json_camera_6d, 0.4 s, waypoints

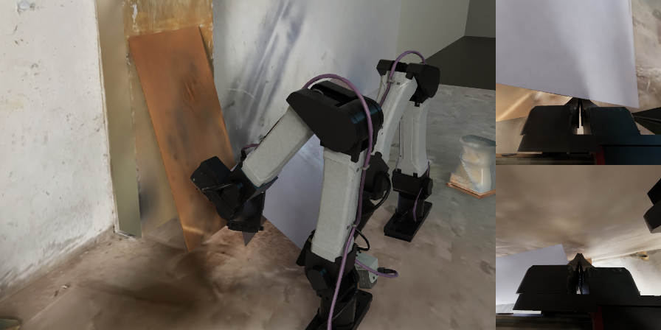R 120 208 1075, -40 81 43, -53 18 -83, 0. L 13 136 1140, 27 12 95, 95 9 -28, 0. Camera 631, -1 -92 -39
{"right": {"position": [0.120, 0.208, 1.075], "rotation": [0.747, 0.562, -0.354, -0.529, 0.180, -0.829], "gripper": 0.000}, "left": {"position": [0.013, 0.136, 1.140], "rotation": [0.122, -0.988, 0.093, 0.955, 0.091, -0.283], "gripper": 0.000}}

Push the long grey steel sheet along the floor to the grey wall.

{"right": {"position": [0.130, 0.204, 1.110], "rotation": [0.756, 0.567, -0.327, -0.549, 0.277, -0.789], "gripper": 0.000}, "left": {"position": [0.012, 0.108, 1.149], "rotation": [0.188, -0.982, -0.008, 0.939, 0.183, -0.292], "gripper": 0.000}}
